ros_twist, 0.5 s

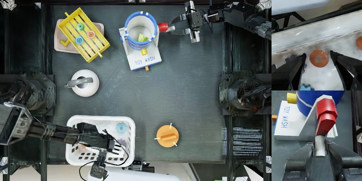R 269 -132 107, -10 86 -50, 95 23 22, 17. L -239 134 37, -40 10 -91, 25 97 0, 47. Camera 8 16 870, 1 -1 -100, 0 -100 1

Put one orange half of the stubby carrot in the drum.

right_twist: {linear: {x: -0.001, y: -0.001, z: 0.000}, angular: {x: 0.00, y: 0.00, z: 0.00}}
right_gripper: {position: 0.000}
left_twist: {linear: {x: 0.002, y: 0.000, z: 0.005}, angular: {x: 0.00, y: 0.00, z: 0.00}}
left_gripper: {position: 0.003}
